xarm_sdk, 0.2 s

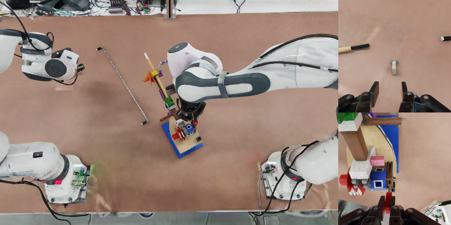R 175 -89 209, -45 -22 -87, 46 -89 -1, 10. L 503 533 98, 48 26 -84, 45 -89 -2, 37. Camera -85 18 1042, 34 0 -94, -1 -100 -1
right.set_servo_cartesian([175.0, -89.4, 209.4, -179.3, 29.9, 27.9])
right.set_gripper_position(98)
left.set_servo_cartesian([502.7, 532.8, 98.2, -178.4, -33.3, 25.6])
left.set_gripper_position(375)

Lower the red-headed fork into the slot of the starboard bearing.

right.set_gripper_position(0)
left.set_servo_cartesian([515.5, 534.3, 88.0, -180.0, -33.2, 26.6])
left.set_gripper_position(368)
